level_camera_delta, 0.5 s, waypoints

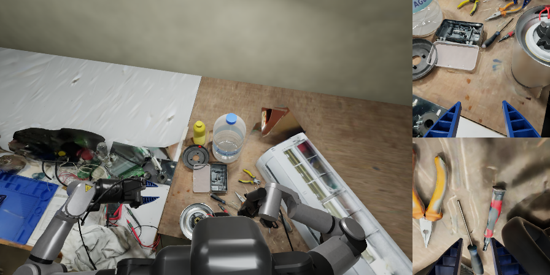R 146 1063 210, -23 97 5, -63 -11 -77, 29. L -221 915 254, 75 64 15, 20 0 -98, 42. Camera 1150, -1 87 49, 100 1 0

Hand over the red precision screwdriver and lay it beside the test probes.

R501504460497513502501 L500500500500500500499
